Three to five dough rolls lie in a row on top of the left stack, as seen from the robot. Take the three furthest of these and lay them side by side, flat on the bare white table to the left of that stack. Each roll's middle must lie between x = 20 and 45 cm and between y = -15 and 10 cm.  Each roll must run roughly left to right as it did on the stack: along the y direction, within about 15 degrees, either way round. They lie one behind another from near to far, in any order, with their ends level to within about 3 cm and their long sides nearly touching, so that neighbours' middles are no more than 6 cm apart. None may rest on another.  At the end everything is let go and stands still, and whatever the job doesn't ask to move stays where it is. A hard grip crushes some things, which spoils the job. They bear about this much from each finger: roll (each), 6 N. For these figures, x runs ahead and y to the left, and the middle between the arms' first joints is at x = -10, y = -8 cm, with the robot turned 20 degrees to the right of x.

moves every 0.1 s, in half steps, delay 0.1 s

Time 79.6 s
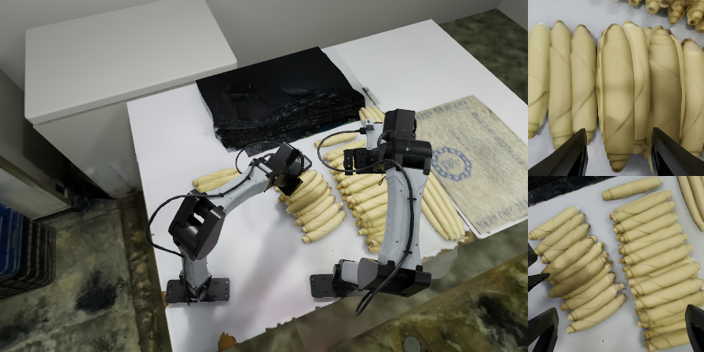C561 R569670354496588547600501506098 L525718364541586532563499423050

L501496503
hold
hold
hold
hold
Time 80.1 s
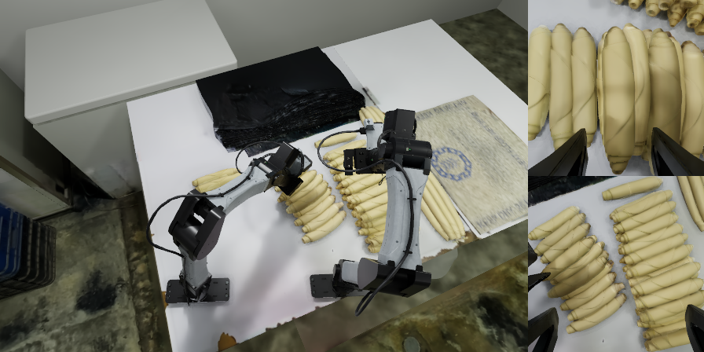C561 R569670354496588547600501506098 L525718365541585533563499423050

hold
hold
hold
hold
hold
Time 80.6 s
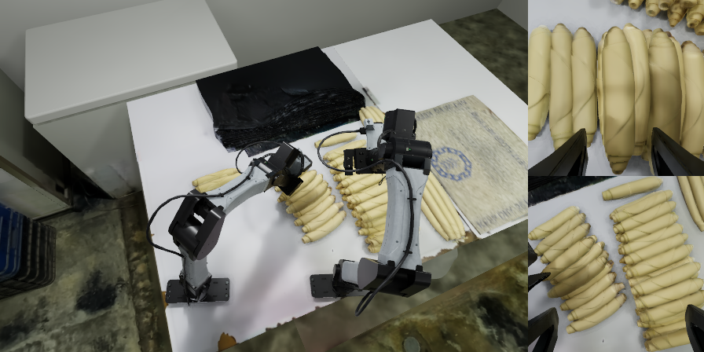C561 R569670354496588547600501506098 L525718365541585533563499423050

hold
hold
hold
hold
hold
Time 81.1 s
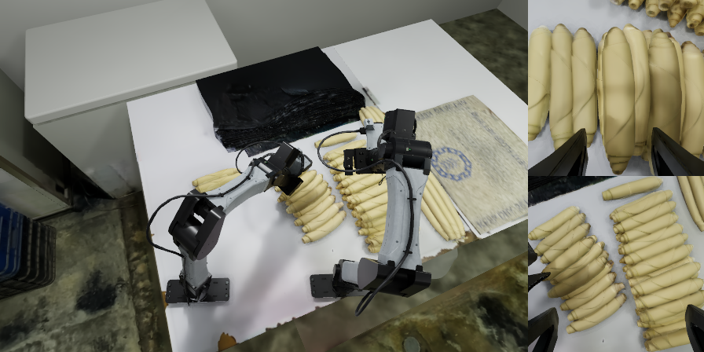C561 R569670354496588547600501506098 L525718365541585533563499423050

done
